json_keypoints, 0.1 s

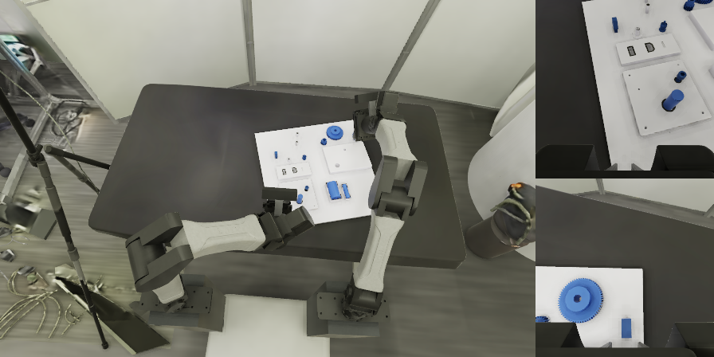R 559 -309 49, 61 16 -78, 24 -97 -1, 28. L 228 -29 52, 71 -2 -71, -3 -100 0, 15. Camera -95 -15 934, 47 2 -88, 5 -100 0
{"right": {"points": [485.6, -328.2, 142.5, 552.8, -285.3, 49.6, 564.5, -332.1, 49.0]}, "left": {"points": [143.4, -26.8, 136.4, 227.7, -46.9, 51.6, 228.9, -11.9, 51.8]}}

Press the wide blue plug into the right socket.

{"right": {"points": [486.7, -327.8, 144.8, 554.7, -285.2, 52.4, 566.5, -331.9, 52.0]}, "left": {"points": [143.2, -27.0, 136.5, 227.6, -46.8, 51.8, 228.7, -12.3, 51.9]}}
